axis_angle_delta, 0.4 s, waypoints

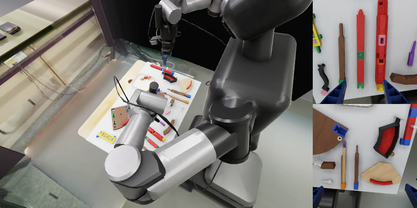R 371 -221 276, -3 0 -100, 14 -99 0, 102. L 297 201 194, 15 -3 -99, -16 -99 0, 46. Camera 104 436 910, 24 -45 -86, -88 -47 0

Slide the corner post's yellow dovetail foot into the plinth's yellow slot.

right position: 0.0 0.0 0.0; rotation: 0.08 -0.91 -0.41 0.1
left position: -7.3 -2.7 -13.5; rotation: -0.14 -0.98 -0.16 10.9; gripper: 4.5
